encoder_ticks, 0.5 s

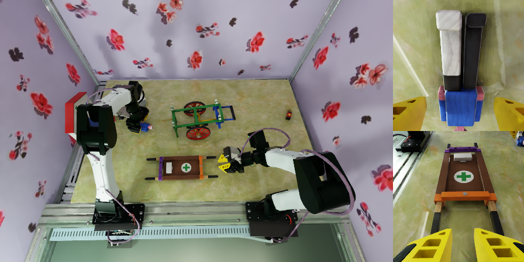R joints 14 83 24 -10 -63 -66, 184 -113 67, -2 90 -43, 100 3 0, 22. L joints -6 125 95 -60 0 -79, 414 267 27, 0 -1 -100, 96 -28 0, 66. Camera -106 -5 847, 50 -1 -86, -1 -100 0
2209,2988,2322,1939,1337,1299,22,1977,3475,3134,1368,2053,1154,66

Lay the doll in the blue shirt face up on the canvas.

2209,2988,2322,1939,1337,1299,22,1971,3482,3115,1396,2054,1150,67
